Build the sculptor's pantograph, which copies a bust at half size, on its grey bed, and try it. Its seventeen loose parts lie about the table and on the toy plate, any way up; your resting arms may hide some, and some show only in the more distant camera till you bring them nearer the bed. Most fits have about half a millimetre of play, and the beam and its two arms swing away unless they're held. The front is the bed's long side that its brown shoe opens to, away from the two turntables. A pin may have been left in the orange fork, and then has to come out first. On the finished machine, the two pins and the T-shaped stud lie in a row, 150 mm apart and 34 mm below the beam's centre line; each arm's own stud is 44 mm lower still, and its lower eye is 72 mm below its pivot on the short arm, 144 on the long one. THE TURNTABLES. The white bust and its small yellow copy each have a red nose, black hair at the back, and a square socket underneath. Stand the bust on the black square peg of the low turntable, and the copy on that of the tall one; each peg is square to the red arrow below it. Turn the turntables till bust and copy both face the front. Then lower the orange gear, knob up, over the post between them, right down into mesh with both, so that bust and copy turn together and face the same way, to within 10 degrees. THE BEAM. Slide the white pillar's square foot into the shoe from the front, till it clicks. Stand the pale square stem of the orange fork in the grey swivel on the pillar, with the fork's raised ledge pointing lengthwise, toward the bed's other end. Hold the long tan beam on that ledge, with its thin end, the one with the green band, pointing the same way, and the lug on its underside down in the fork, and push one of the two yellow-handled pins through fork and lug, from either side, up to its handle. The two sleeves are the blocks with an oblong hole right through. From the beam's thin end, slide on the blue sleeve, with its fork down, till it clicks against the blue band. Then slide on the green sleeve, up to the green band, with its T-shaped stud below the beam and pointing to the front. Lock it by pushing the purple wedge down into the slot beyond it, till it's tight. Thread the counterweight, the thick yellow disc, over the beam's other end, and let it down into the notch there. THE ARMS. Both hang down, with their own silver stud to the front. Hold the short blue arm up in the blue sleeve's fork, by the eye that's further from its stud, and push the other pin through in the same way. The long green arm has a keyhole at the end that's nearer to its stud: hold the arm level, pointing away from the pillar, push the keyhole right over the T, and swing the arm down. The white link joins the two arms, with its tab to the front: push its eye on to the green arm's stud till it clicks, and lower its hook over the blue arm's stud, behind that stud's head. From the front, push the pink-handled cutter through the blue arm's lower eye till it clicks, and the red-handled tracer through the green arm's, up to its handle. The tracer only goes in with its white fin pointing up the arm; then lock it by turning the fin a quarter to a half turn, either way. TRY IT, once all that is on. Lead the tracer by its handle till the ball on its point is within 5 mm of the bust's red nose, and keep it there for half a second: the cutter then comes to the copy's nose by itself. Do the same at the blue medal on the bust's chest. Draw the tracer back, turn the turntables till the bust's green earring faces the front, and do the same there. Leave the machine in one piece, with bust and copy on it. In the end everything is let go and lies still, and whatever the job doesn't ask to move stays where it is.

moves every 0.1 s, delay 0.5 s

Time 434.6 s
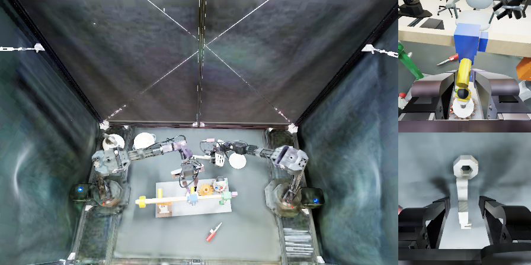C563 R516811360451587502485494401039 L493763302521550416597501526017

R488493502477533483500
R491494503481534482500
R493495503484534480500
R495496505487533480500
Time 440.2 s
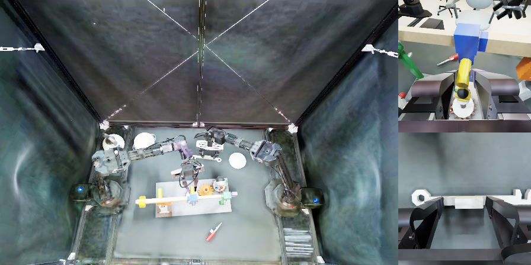C563 R515813363497597475401501515057 L493763302521550416597501526017

R491499493501497502466
R491499495501498502490
R491498497500499501490
R491498496
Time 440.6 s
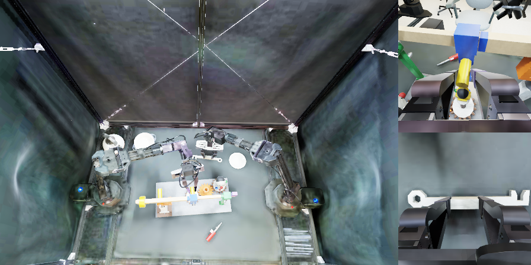C563 R515812362496597475401500515035 L493763302521550416597501526017

R491499497
R491499497
R491499497501498502490
R491499497
R491499497502498502490
R491499497502498502490
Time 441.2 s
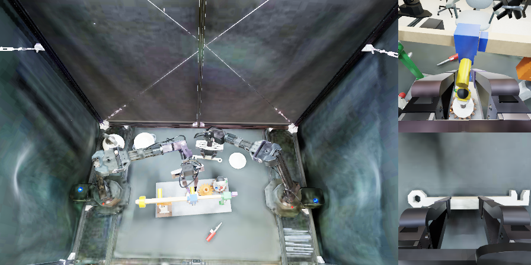C563 R515812362497596474401501516035 L493763302521550416597501526017

R491499497501498502490
R491499497
R491499497501498502490
R491499497501498503490
R493487497502499503490
R495476496502499504490
R503454495504501505490
R510436494505501507490
R526431492507503505490
R539434490508505503490
R549442483509505502490
R553449477509504502490
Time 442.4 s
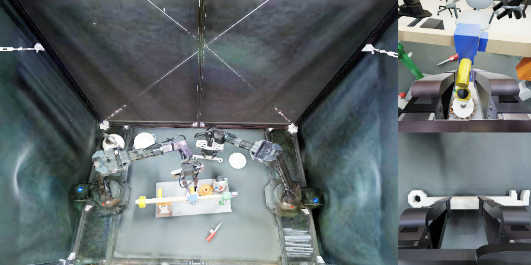C563 R516810362497597474401502517035 L493763302521550416597501526017

R553456467510503502490
R551461460510501502490
R547467451510498504490
R543472445510495504490
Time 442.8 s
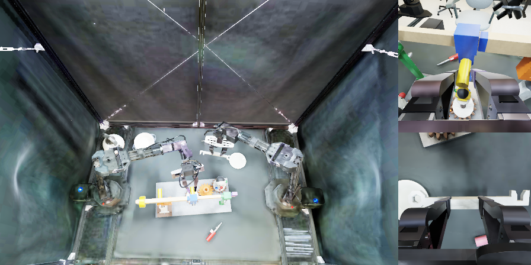C563 R531787358495598482403499524035 L493763302521550416597501526017

R539481438510489505490
R538488435510486505490
R533496431509477505490
R528501429508469504490
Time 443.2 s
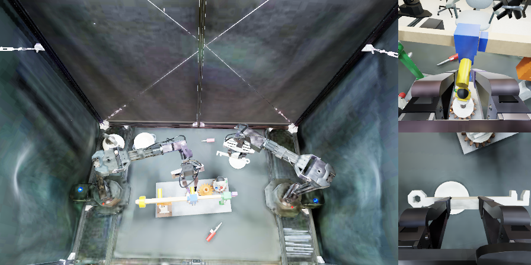C563 R550774348494600492405497530035 L493763302521550416597501526017

R517504427509458500490
R507504428510451497490
R495502427516450492490
R487499427521453491490
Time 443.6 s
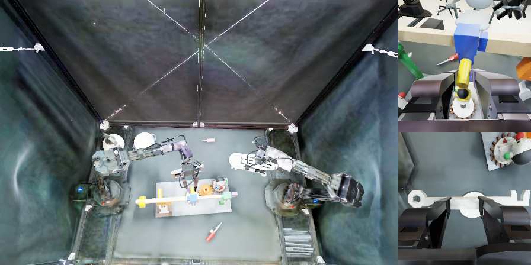C563 R567767324489599505402488517035 L493763302521550416597501526017

R470497429530466493490
R459497432537480497490
R446502446541498506490
R438505458542509513490
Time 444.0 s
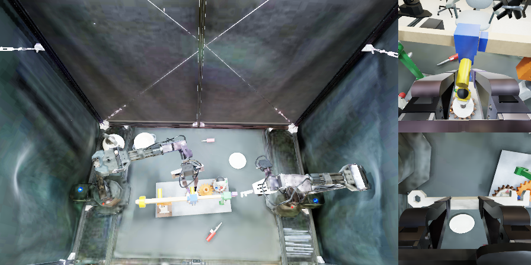C563 R571768300488599512406493466035 L493763302521550416597501526017

R431509475539517520490
R429510484536519525490
R429510496530518527490
R429508506526516528490
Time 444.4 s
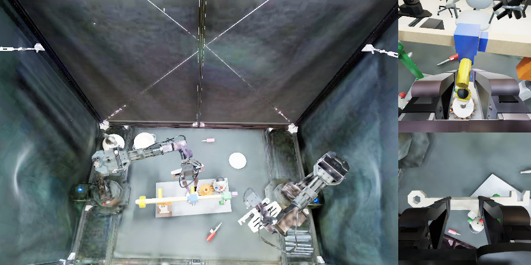C563 R559767279488586549417519447035 L493763302521550416597502526017

R439503513519512524490
R449500514514509520490
R463497509509504515490
R473496506506502511490
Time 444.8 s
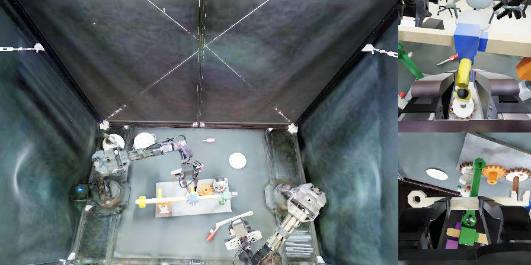C563 R538770274487556582404514475035 L493763302521550416597502526017

R484496500503500507490
R492497496500499503490
R497497494
R498497494
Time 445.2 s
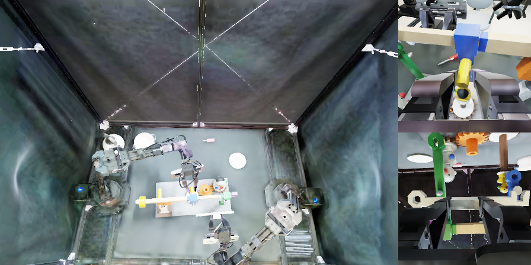C563 R517771281491529595401489494035 L493763302521550416597502526017

R498497494
R498497494
R498497493
R498497494
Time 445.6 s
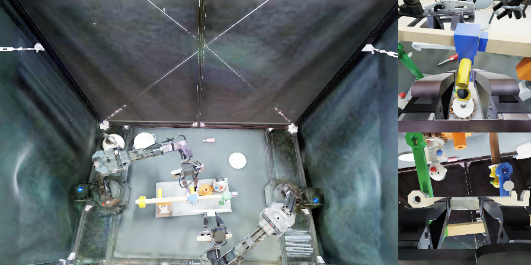C563 R514771282491526596401484495035 L493763302521550416597502526017

R498497493
R498497494
R498498494
R498497493
R498497494
R498498494
R498498494
R498497494
R498497494
R498497494
R498498494
R498497493
R499498495
R499498494
R498497495
R499498495
R499498494
R499499497
R500500499500497500490
R501500502
R501499504
R500496505
R499494506
R499494503
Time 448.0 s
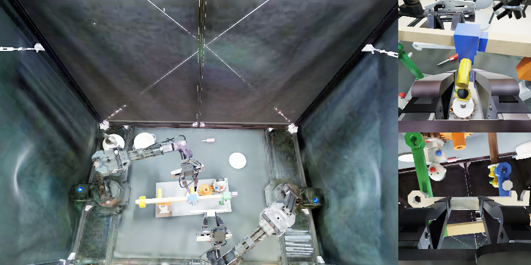C563 R513771282490526596402484495035 L493763302521550416597502526017

R499494501
R500494498
R500494498
R500494498
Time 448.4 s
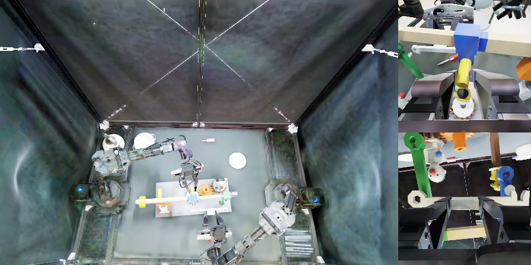C563 R514773284490525596401485494035 L493763302521550416597502526017

R500494498
R500493497
R500493498
R500495498
R500496497
R500496498
R500496497
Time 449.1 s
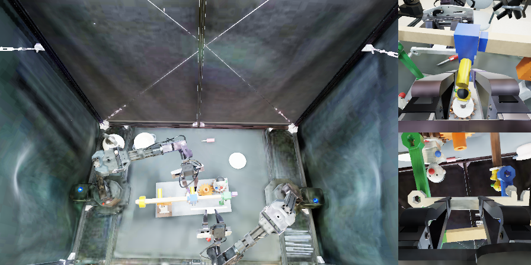C563 R513772285490525596401484494035 L493763302521550416597502526017

R500495498
R500496498
R500496498
R500496498
R500496498
R500496497
R500497497
hold
R500499498
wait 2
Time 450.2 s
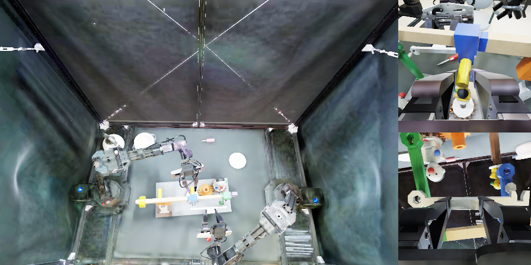C563 R513772285489526596402483494035 L493763302521550416597502526017

R500499498
hold
R502498500
R503498501499500501490
R503499502
R503499502
R502500503
R501501503
R500500503
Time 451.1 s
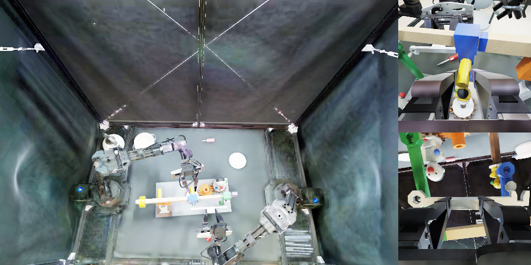C563 R514771286489526596402483493035 L493763302521550416597502526017

R500500504
R500500505
R500500505
R500500506
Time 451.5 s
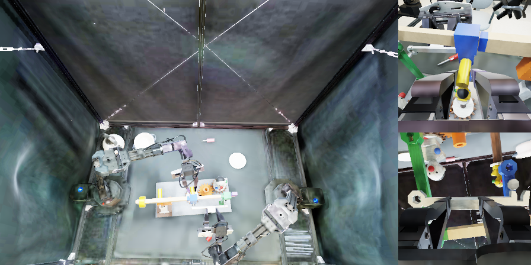C563 R514771286488526596402483493035 L493763302521550416597502526017

R500500506
R499499506 L500499497
R499500505 L500497494498501500490
R499498505 L500496492
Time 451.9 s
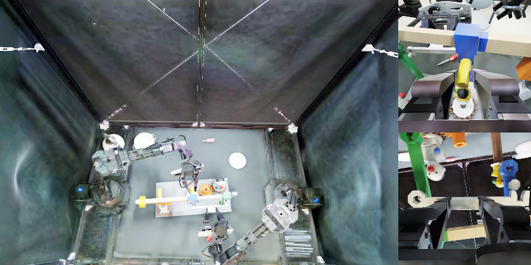C563 R514771287488526596402483493035 L493763302521550416597502526017

R499499505501501501490 L500496490498502499490
R499499504 L500496490498502500490
R500500503 L501496487497502500490
R500500502501499500490 L501496486497502499490
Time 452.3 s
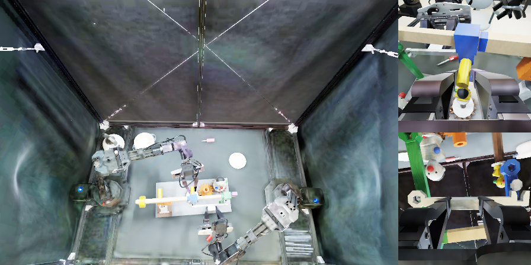C563 R514771289489526596402483493035 L493763302521550416597502525017

R500500502502498500490 L501494484497503499490
R500499504500499500490 L501494484497503499490
R499500506497500500490 L501494484497503499490
R498502507497503500490 L501495485497502499490
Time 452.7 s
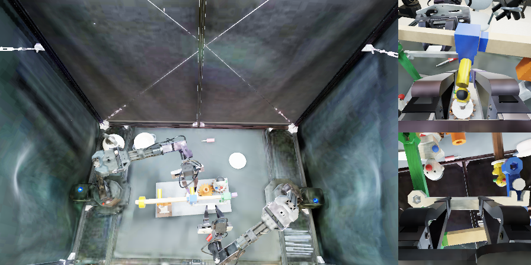C563 R514770290488526596402482493035 L493762301521549415597502525017

R496503507497504500490 L501495485497502499490
R495504509499506500490 L501495484497503499490
R496504511502506500490 L501495485497502499490
R498506512505505499490 L501495484497502500490
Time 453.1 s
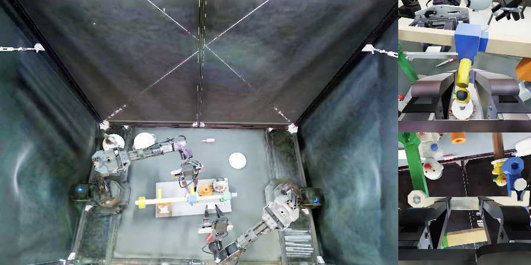C563 R514770290487526596402482491035 L493762301521549415597502525017

R501508514506503498490 L501495484497502499490
R501505514504501498490 L501495484497503499490
R500501513502500500490 L501495484497503500490
R501501511499500500490 L501495484497503499490
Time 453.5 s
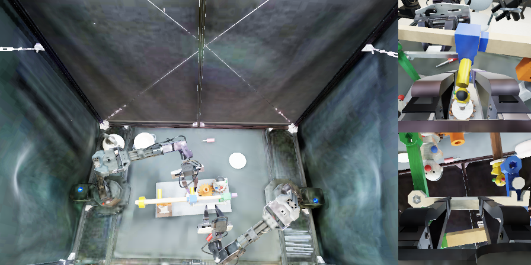C563 R514770290488528595402481493035 L493762301521548415597502525017

R501499509497500500490 L501494483497503499490
R500500508 L500496486498503499490
R499502506499503500490 L501496489499502499490
R499503506499504499490 L501497492
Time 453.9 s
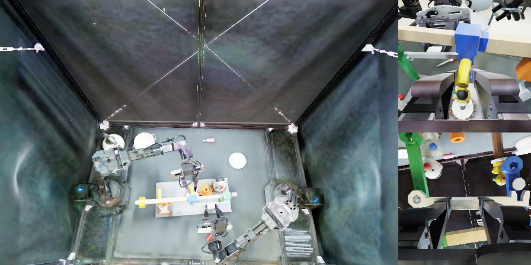C563 R514770291487523596402482491035 L493762301521548415597502525017

R498503505499505500490 L501498494500501500490
R498504504500504500490 L501498495
R498505506501504499490 L501498494
R498504506500503500490 L501499495
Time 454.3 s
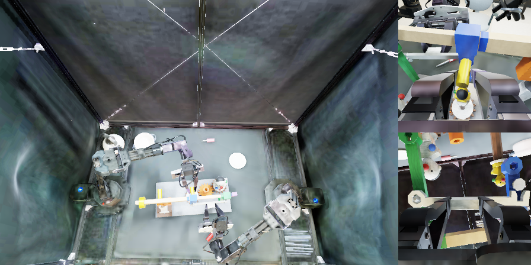C563 R514770291485525596402482489035 L493762301521548415597502525017

R498504506500503499490 L501498494
R498505506 L501498495
R498504507 L501498495
R498504506 L501498494
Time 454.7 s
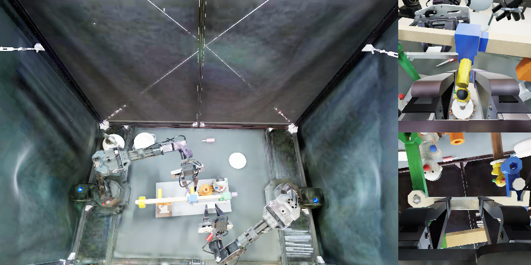C563 R514770291486526595402482491035 L493762301521548415597502525017

R498505506 L501498495
R498504506 L501498494
R498505506 L501498494
R498504506 L501498494
R498504506 L501498495
R498504506 L501498495
R498504506 L501498494
R498505506 L501498494
R498504506 L501498495
R498504506 L501498495
R498504506 L501499495
R498504506 L501498495
R498504506 L501498494
R498504506 L501498495
R498504506 L501498494
R498504506 L501498495
R498504507 L501498494
R498504506 L501498495
R498504506 L501498495
R499505506502502499490 L501499494
R500506506502501497490 L501498495
R500506505502501497490 L501498495
R500506504502500497490 L501499495
R500506504503500496490 L501498494
R500506503503500496490 L501498495
R500506500502500497490 L501499497
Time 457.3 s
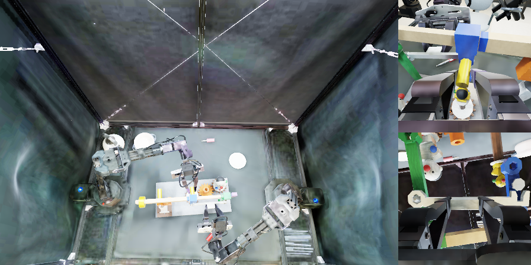C563 R514771291487526596402482492035 L493763301521549415597502525017

R500505500 L501498497
R500504500 L501497493
R500504501 L501496491499501499490
R500505501 L501495488498502499490
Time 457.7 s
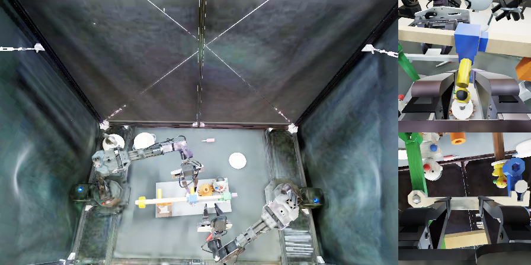C563 R513771292488525596402484492035 L493763301521548415597502525017

R500504502 L501495486497502499490
R500502502 L501493483497503499490
R500500503501499500490 L501493481496503499490
R500498503 L501492479496504499490
R500497504 L501492480496504499490
R500498506498500500490 L501492480496503499490
R498500507498502500490 L501493480497503499490
R496501507498503500490 L501492480497503499490
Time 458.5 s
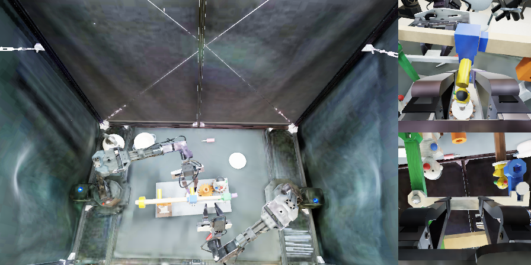C563 R513771292488524596402485491035 L493762301521548415597502525017

R497502509500504500490 L500493479497503499490
R497502510501504500490 L500493479497503499490
R498504511503504499490 L501493480497503499490
R500505512505503499490 L501492480497503499490
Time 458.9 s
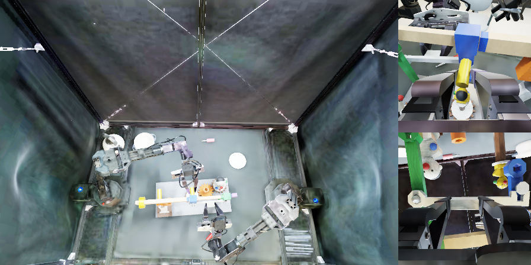C563 R513771292487525596402485490035 L493762301520548415597502524017

R500502511504501499490 L501492480497503499490
R500499510502500500490 L500493479497504499490
R500498509 L501492480497503499490
R499498508499501501490 L501494482497503499490
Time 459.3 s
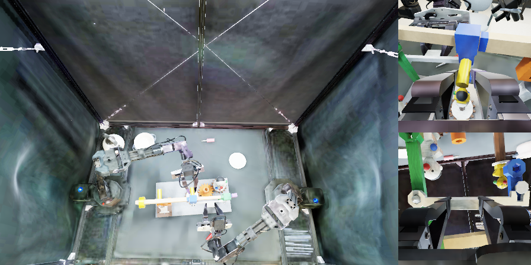C563 R513771292488525596402485492035 L493762301520548415597502525017

R498498507 L501495485498503499490
R498498506498502501490 L501496487498502499490
R498497506497502502490 L501497490499501499490
R498497506497502501490 L501496490
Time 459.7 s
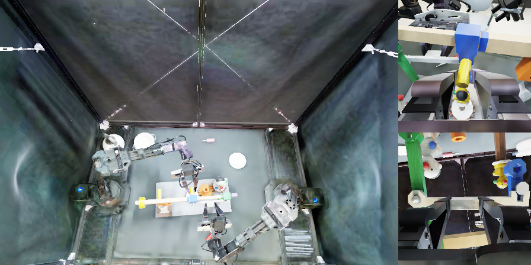C563 R513771293487523597402485490035 L493762301521548415597502525017

R498497506 L501496489
R498497507 L501497489
R498497506 L500496489
R498497506 L500496489
